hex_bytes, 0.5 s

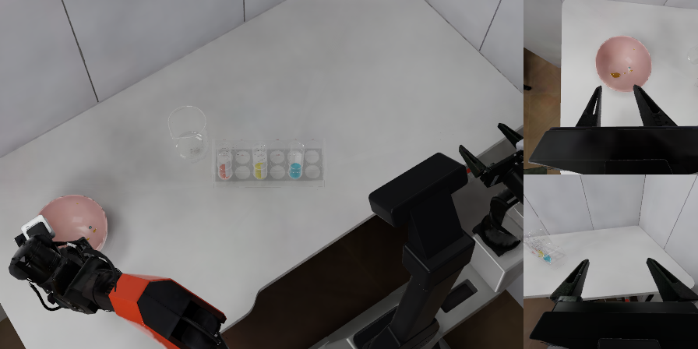R 436 1246 745, -52 5 85, 85 5 52, 95. L -360 1250 505, -32 70 64, 82 -13 55, 46. Camera 1393, 0 88 47, 100 0 0

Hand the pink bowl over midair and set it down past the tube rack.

8008008008008008000138376E08FB79B77E7979C7
